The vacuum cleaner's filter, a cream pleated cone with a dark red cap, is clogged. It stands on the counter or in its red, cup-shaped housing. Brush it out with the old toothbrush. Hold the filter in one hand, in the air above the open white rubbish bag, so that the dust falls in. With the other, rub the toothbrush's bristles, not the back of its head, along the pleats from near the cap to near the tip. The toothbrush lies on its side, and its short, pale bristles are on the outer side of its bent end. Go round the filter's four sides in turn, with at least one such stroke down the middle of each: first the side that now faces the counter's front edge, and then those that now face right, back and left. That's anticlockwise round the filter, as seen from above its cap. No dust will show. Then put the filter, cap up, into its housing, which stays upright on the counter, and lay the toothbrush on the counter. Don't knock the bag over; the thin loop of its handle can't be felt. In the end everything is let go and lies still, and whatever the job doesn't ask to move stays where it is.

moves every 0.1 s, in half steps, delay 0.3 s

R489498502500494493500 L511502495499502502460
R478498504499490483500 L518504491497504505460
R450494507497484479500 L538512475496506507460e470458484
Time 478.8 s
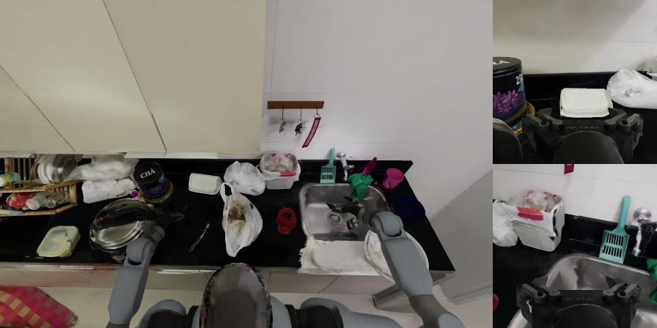C549 R610748405470559575593501537102e637701261 L409748406525530592597495476102e378749247

R431492506496484478500 L552516465496506507460e466450475
R428492507496484478500 L560520461496506507470
R425494498495482479500 L556518456497506505482
R423496492495484479500 L552520451495508504494e480454469
R422494491495484479500 L551522450495508504500e471442471
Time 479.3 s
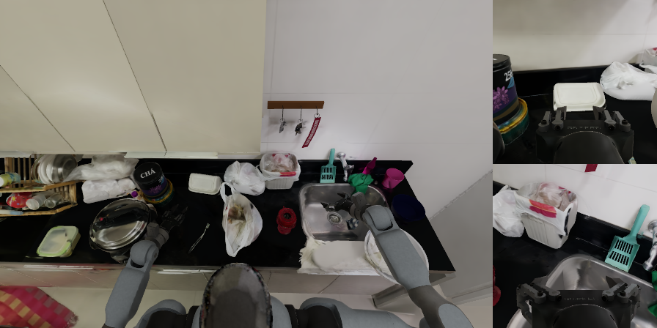C549 R599746407472565571587486547102e638694267 L418751400526535590596499473037e373743244

R450496493496488488500 L529510471498504503500
R453496488494488487500 L526514465496504502500
R444498479492484480500 L528522451495506504500e486456471
R435494478493482481500 L531524451495508504500e482448473
R441494473490480479500 L523524451494508506500
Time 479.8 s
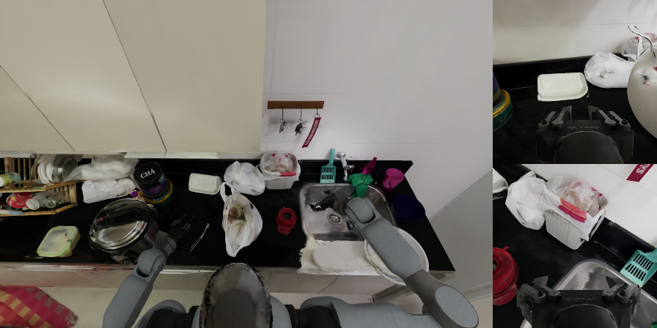C549 R585745405475572564579477557102e637682276 L427756390529539588595501468032e371735237

R444500462485478476500e463382540 L519528443491508506500
R462496474492484483500 L514518461495506504500
R473500472491484482500 L506516466495506504500e491460482
R468504462484480477500e453408531 L505522457492508504500e490450479
R464498461483474474500e434386538 L504528455489510505500
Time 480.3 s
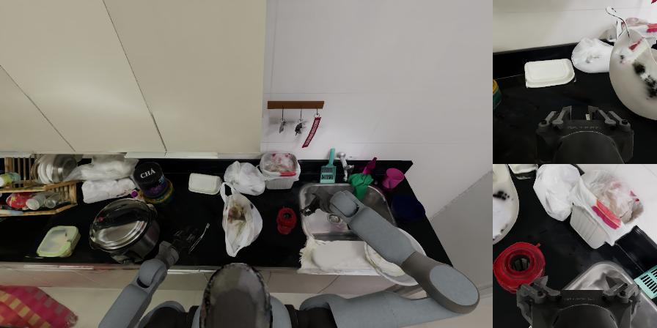C549 R570743399478581554563470571102e631663285 L433763378533545583592503462032e369726230

R477502463482474476500 L498522463491510503500
R491504477488484485500 L496512478493506503500
R493502486490486486500e444434523 L492512483493506503500e490470501
R492504480486482486500e426422528 L494514484493506503500e485464504
R497500483488484485500 L492512487495506504500
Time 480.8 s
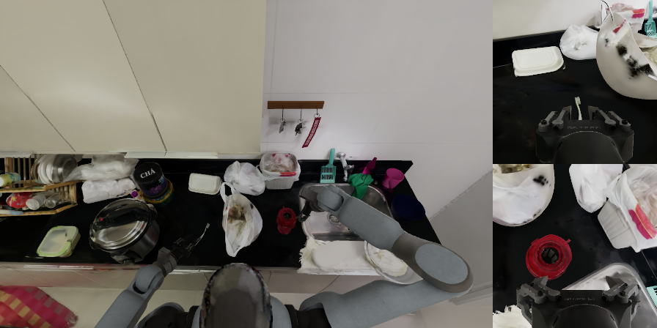C549 R564744390484591539543471585102e619644292 L434768369537552577589503455032e368718226

R501500488487486487500 L495510489493506503500
R499502487485484487500e428450531 L494510491492506504500
R498502492485484487500e420448533 L494510491492506504500e486472514
R504504491482482483500 L494510491491508503500e481466521
R501506491478476483500 L493510493491510503500
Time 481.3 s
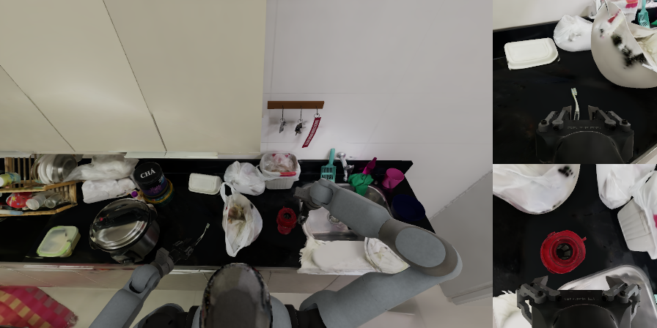C549 R561745386489596525527479594102e605632299 L433771365540557571586502450032e366712227

R498506496476474486500 L492510497489510505500
R499504502476474486500e431494560 L494510498488510504500
R501502506487486491500e454496536 L496504502493506503500e485476526
R503500507496498495500 L492500504e492482512
hold
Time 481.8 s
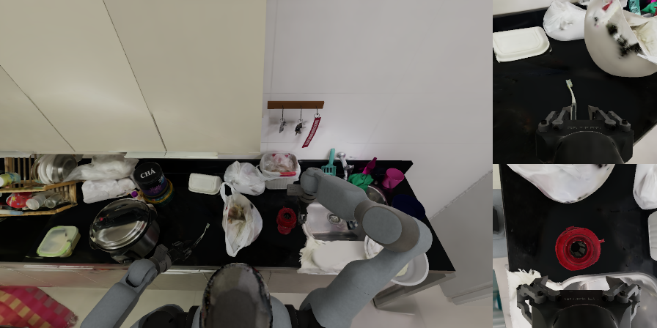C549 R560746383498600503504497600102e590625308 L433774362545565561581499442032e363707231

hold
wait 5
R484520506 L502526516500496500500
R469536510 L502546530
R463540509 L503552528498496499500
R469532506 L497538515
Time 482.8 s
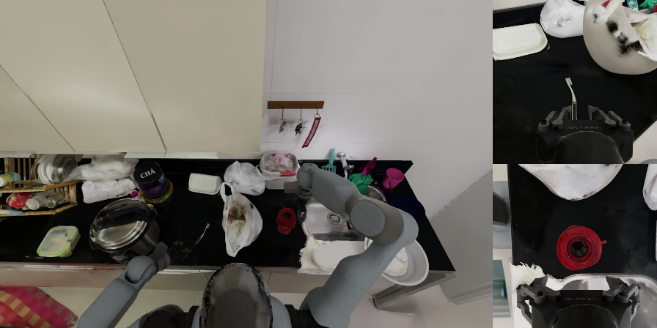C549 R560747385501600502504498600102e585625313 L432775364544565562582500443032e360705236

R476528503 L499528502
R480524501 L498520499e494488516
R481520499 L500516500
R484516499 L500512500
R487514498 L500510500
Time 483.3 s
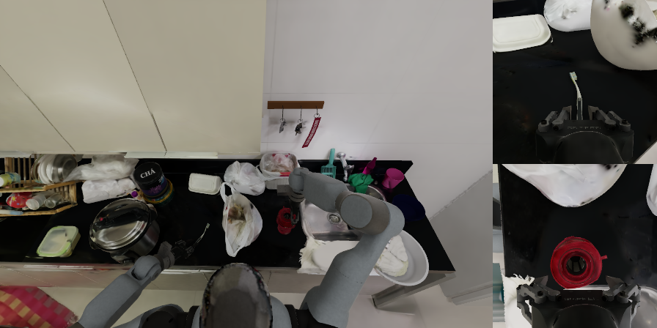C549 R554755386501600502504498600102e582628319 L433784368543565563583499444032e357703244

R488512499 L499512497
R488512499 L498512499
R487512501 L500512500
R488510499 L500508500
R493504500502498501460 L501504498499500502469
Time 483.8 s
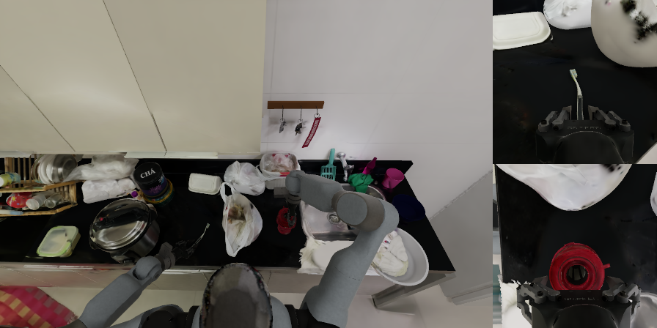C549 R551759386501600502504498600102e581630322 L432786368543565563583499444031e356701246

R496500499502498501460 L501502498500500500469
R498500499500498500460 L501502498500500500480
R497498501500500500460 L501502498500500500491
R497498501500500500460 L501502498500500500491
R499498502500500500460 L501500498500500500491
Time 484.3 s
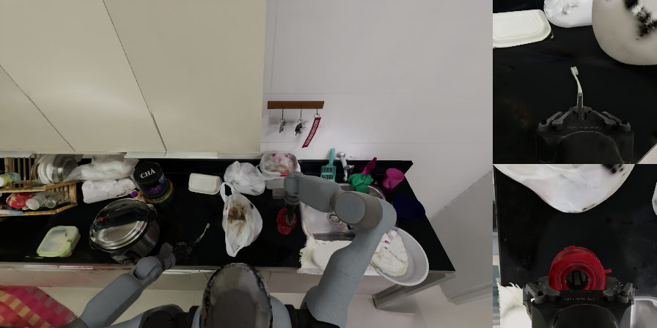C549 R550760386500600502503498600091e580630323 L432787368543565563583499444010e356701247

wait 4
R500472500 L500480500
R500444500 L500462500
R501432506506488506490 L502454504503502499491
R501438506507478512490 L505458503503504499491
R506458499507472514490 L502468504503506499491
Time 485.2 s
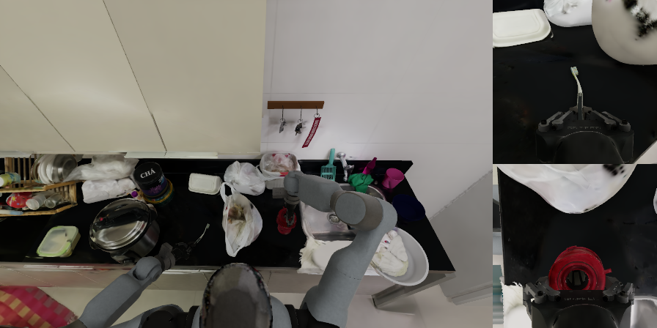C549 R550755385500600501504499600091e582629320 L432784367542566562583499445010e357702245

R508472498509468516490 L504474505503508499491
R510482492509468516490 L501478506504506501491
R510484492510468517490 L499480509504506501491
R504486493512468515490 L502478508504506501491e498490503
R502486494512468515490 L501476510504506501491
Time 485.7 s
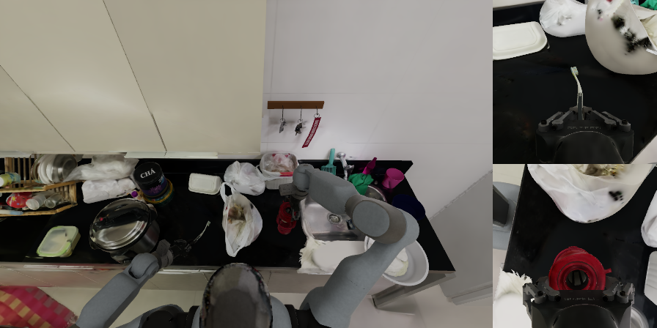C549 R550745386487599506477491597091e590627311 L433777368546565561580500440010e358703242

R496486492513466513490 L504476508504508501491
R493486493514466514490 L503476509504508501491
R487484491515466513490 L502476511504508501491
R483482493515468513490 L503474514504508501491
R474478492517468511490 L504472515507506500491
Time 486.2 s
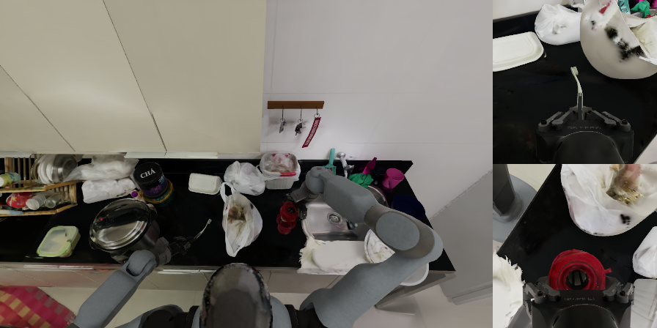C549 R550741385472595511450476583091e601630304 L435772369550563560576502435010e358702242

R471478493518466509490 L504470515507506500491
R466476494518466509490e536526483 L507470512506508502491
R463474494518468509490e538532487 L504468515506510502491
R458474494519468511490 L507468514506510502491
R457474493520466509490 L505468518508508503491
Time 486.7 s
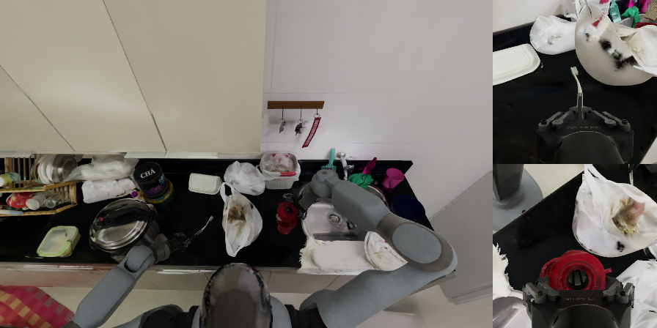C549 R544736384460591515431460560091e609635298 L437765371553560559572505430010e357702244

R454472493520466506490 L508468517508508503491
R453472495520468506490 L508466517507508500491
R453472495522468507490e529536500 L508464517507508500491
R454472493523468506490e529540503 L508464517508508503491e495488518
R450470493523468506490 L508464517508510503491e494488520
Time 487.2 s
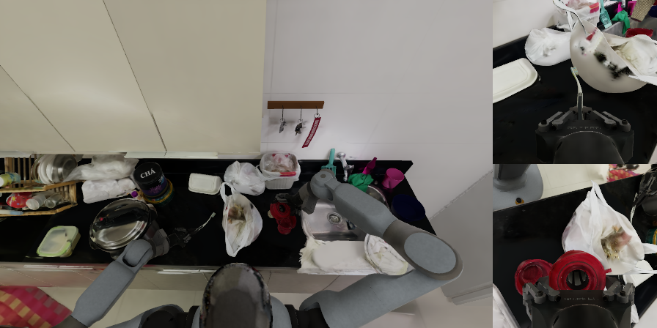C549 R533729383450585518420447528091e615641297 L439758374557558558566510425010e356701247

R448470492523468506490 L509466516508510503491
R451472494524470504490 L507466519509510501491
R453472495524470504490 L509462518509510501491
R454472493524470504490 L507462519508508503491
R456474494525470502490 L509460518509510504491
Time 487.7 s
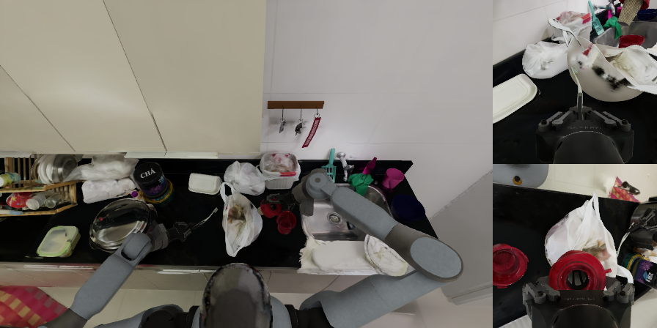C549 R521721382442579520419442493091e619647298 L442750377562555556559515420010e355700252

R457476495525470502490 L509462518511510502491
R458476494523470501490 L508462520511510502491
R463478494524472500490 L509462518511510502491
R462478496527472499490 L509458518511510502491
R465480495526472501490 L508460517511508502491
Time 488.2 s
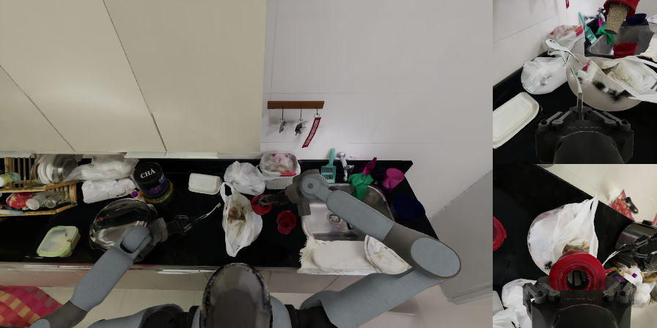C549 R511714382436574521426447459091e621651300 L445742380565553554551522417010e354699257

R467480495526472501490e493492503 L508460520511510502491
R472484495526472498490e488482499 L510462517511510502491
R474486495527472496490 L508462517511510502491
R478486497527474496490 L509462516511510502491
R476486496528474497490e491480496 L509462518512510503491
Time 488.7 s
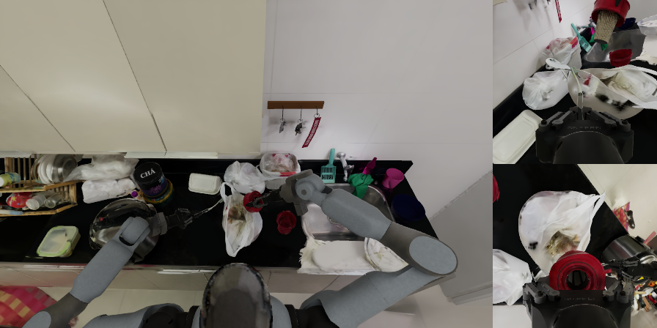C549 R502709381431569522440463429091e620651302 L448733384569550553543531415010e354697262

R479488496528474497490e487470491 L509462516512510503491
R486492496528474495490 L509462516512510503491
R487494498528474495490 L509462516512510503491
R487492498528474495490e491484496 L509464516512510503491
R488494497528474495490e490480493 L508466513512510503491
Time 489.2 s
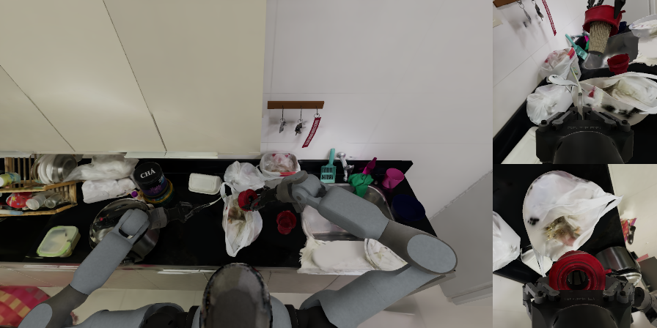C549 R497706380428566523458486410091e618648302 L451725386572547551534540415010e353695267

R492496497529476493490 L508468513513510502491
R493498496528476495490 L509468511513510502491
R493498496528474495490 L508470510512508503491
R495498497528476495490 L509470508512510503491
R497500498529476493490 L509472508513510502491
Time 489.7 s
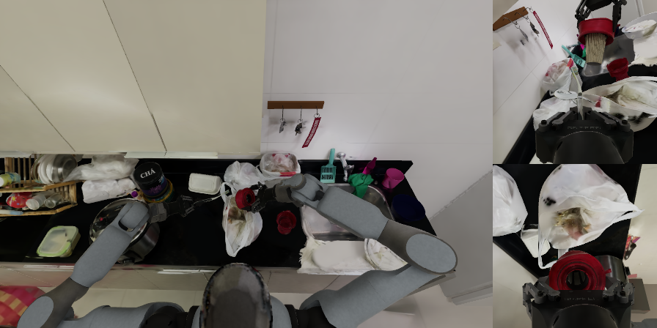C549 R494704380426564523481513403091e617646302 L454717389576543548525549417010e353693271

R497500498527476492490 L509474508513510502491
R498500499527476492490 L508474506515510503491
R498502499529476493490 L508476506515510503491
R500502500526478493490 L508480503513508502491
R502504497515488496490 L505488503509504501491
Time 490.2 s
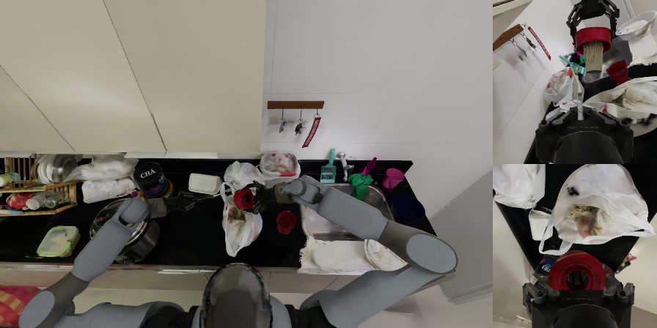C549 R493703379425562524504540408091e617646302 L456712390579540546517559421010e353691274

R501504498516486494490 L506488502509506501491
R499502497524480492490 L510486499512510503491
R500500500529476493490 L508488498515510503491
R501502498530476491490 L509490497515510503491
R503504499515488496490e496492495 L506494499509504501491
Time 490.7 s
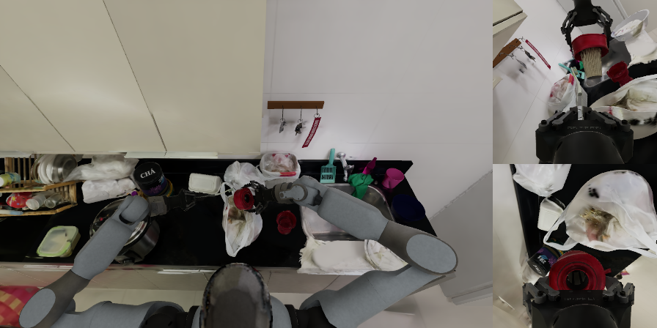C549 R493703379425562524522557421091e617646302 L459709390582537544510567426010e354690276

Re495490497
hold
hold
hold
L513504492499500497491
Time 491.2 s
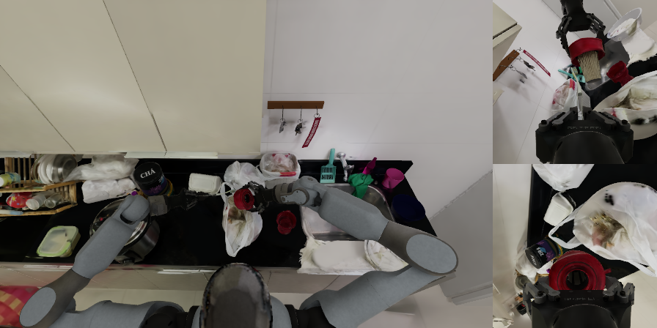C549 R493704379425561524532566432091e617645301 L460707389583535544507572431010e354690276

L527506482499498497491
L526508479
L519504482
L499512494
L486520500
L476528503
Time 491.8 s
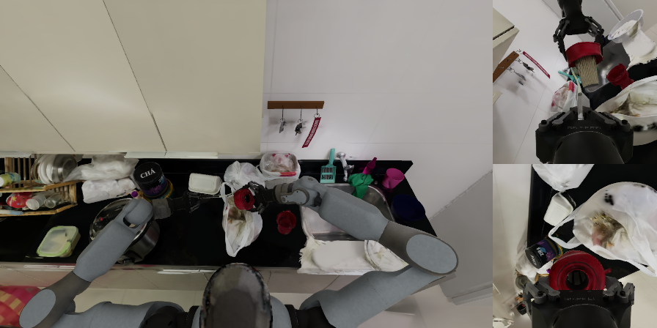C549 R493704379425561524532566432091e617645301 L464708386583534544508571431010e353691275

L472530505
L472532505
L472532505
L472532505
L471532504
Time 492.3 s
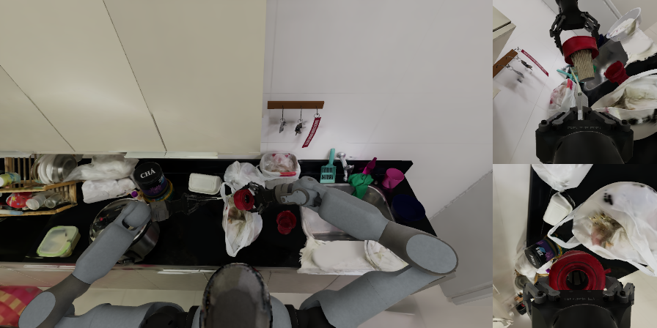C549 R493704379425562524532565431091e617645301 L459713387583533544508572431010e353692273

L475516512
L479500520
R500498500466528511490 L496482517
R498500499432554522490 L507472512
R501504496424558524490 L517466504
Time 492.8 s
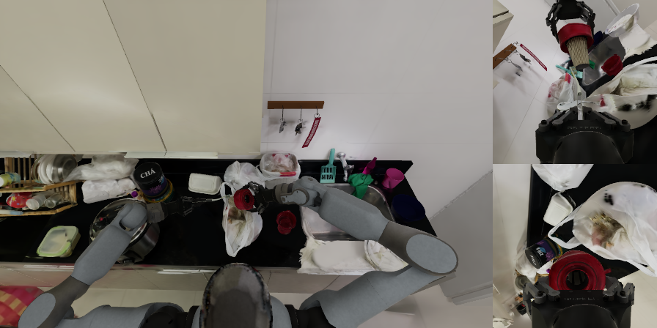C549 R493704379425561524532566432091e617645301 L453718389583534544508571430010e353692272

R501506496433550520490 L519470501
R499506497454536515490 L518476498
R500504500461532512490 L518482495
R501504496459532514490 L517484497
R501506496462528513490 L515484496
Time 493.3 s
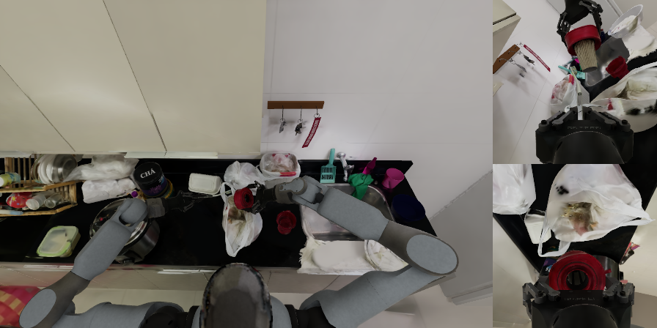C549 R493702380424560524483517403091e617645301 L456712391583534545508571430010e353691275

R499506494464526510490e491484496 L514484497
R499506497477516506490e486478496 L509488497
R502504501464528510490 L512490496
R503504499442546519490 L512488496
R501506498452536514490 L512488496
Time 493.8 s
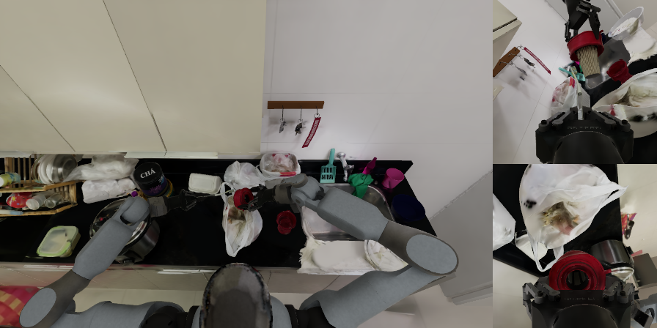C549 R492702380424560524460485410091e616644301 L459709390583534544508571430010e354691276

R501506498481514504490e487480494 L506492499
R501504498e490484493 L503496499
L502496501
L502496501
R499504497 L502496501
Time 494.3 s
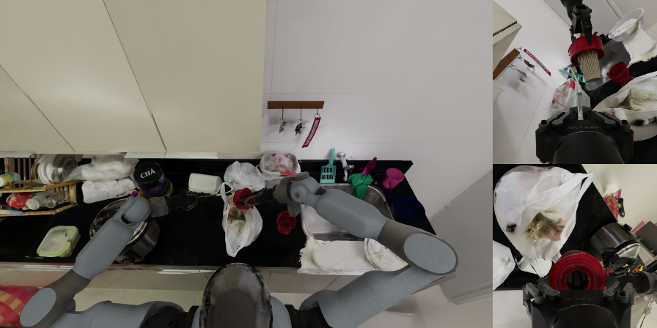C549 R493703381424560525443456430091e613640300 L460708389583534544508571430010e354690276

R499504497 L500496500
hold
hold
hold
hold
hold
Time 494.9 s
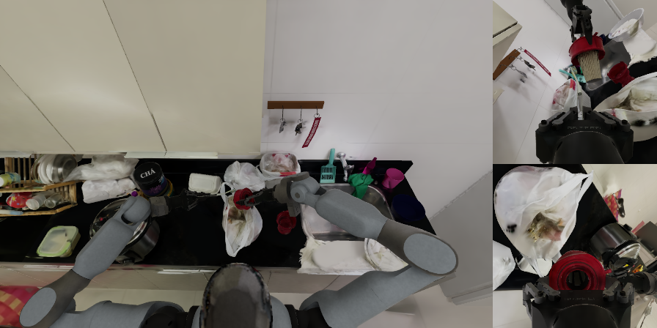C549 R493703381424560524443456431091e613640299 L461708389583534544508571430010e354690276

L509500489499498502491
L520500477498498506491
L523500477498500506491
L519500482
Re488482492 L500512493
Re485478490 L487520498
L476530503
R499496502 L472534505
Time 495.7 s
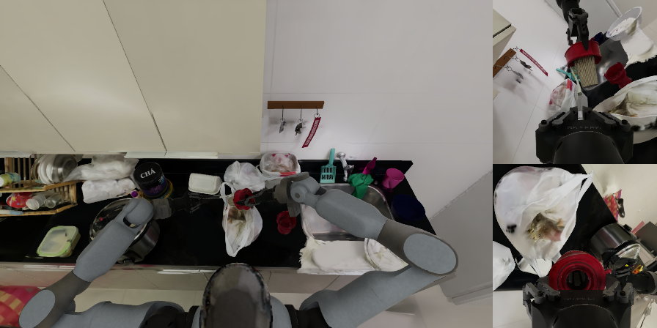C549 R493703380423560524444455431091e613639299 L464708386582537545507571430010e353691275

R499496502 L469534506
L471536504
Re485478490 L471536504
Re483476489 L472536505
L475520512
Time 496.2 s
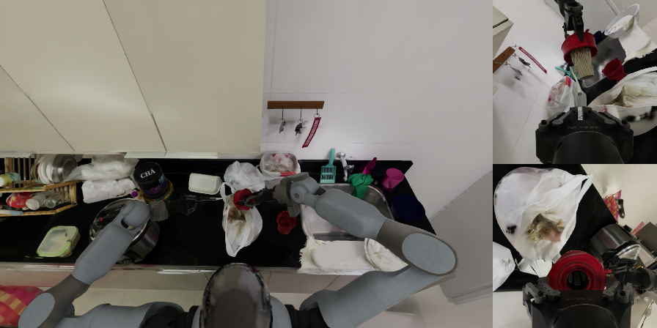C549 R493703380424560524443456431091e611637299 L458714387582536545507571430010e353692273

L479502520
R500500500467528514490 L493484517
R500500500433556525490 L505476511
R504508498425560522490e456452483 L517472504
R504506498432552519490e455454484 L519476501
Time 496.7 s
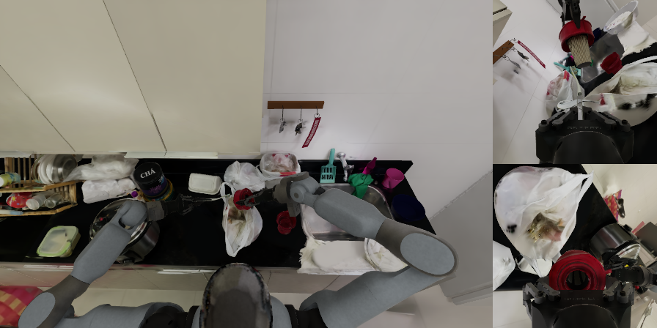C549 R492702381422558525440446441091e608633297 L453716389582537545507571429010e353692273

R508506503453538512490 L519482496
R507504507462534510490 L516488494
R505502503461534512490 L515488496
R505502503464530510490e496496499 L515488496
R506502506467528509490e506504502 L513490494
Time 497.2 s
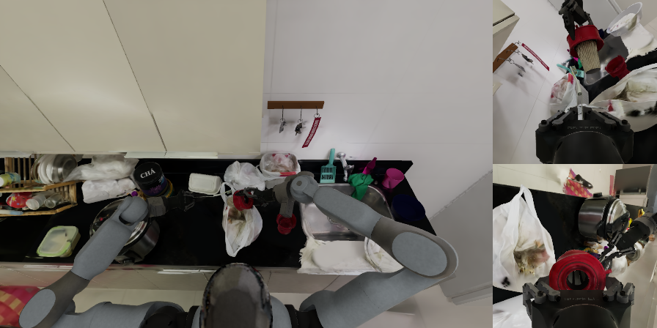C549 R493703381423558525441419507091e602627295 L457711390581537545507571430010e353691275

R501500506480518508490 L509494497
R502502504465530513490 L509494497
R503502502442548519490 L512494496
R507506504452540514490 L511494495
R506502506482518505490e502500501 L507498497
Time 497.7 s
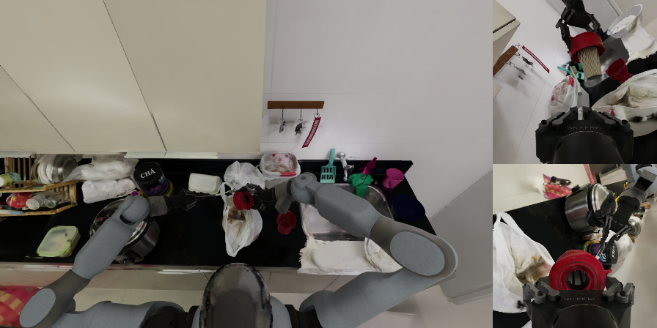C549 R493703381423558526457422546091e601626295 L459708389581537545507571429010e354690276

R506502506498506499490e504502501
R502502504
R502504501
R503504502
R503504502
